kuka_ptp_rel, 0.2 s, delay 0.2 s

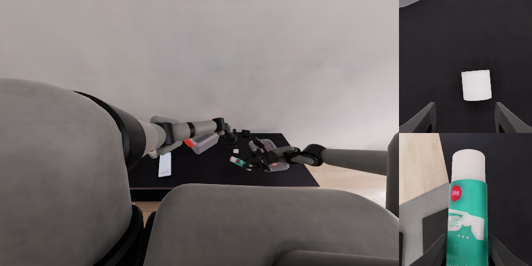R joints -43 76 -77 -105 50 -5 -53, 336 -151 132, -7 86 -50, 88 -18 -43, 29. L joints -45 4 -67 -68 0 23 -46, 505 -146 69, 0 -50 -87, -97 21 -11, 43. Torso joints 280. Base. Camera 61 60 623, 70 2 -72, 4 -100 0

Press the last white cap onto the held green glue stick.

R: PTP_REL {A1 0.00, A2 0.00, A3 0.00, A4 0.00, A5 0.29, A6 0.00, A7 -0.13}
R: GRIP(0.1)
L: GRIP(44.2)
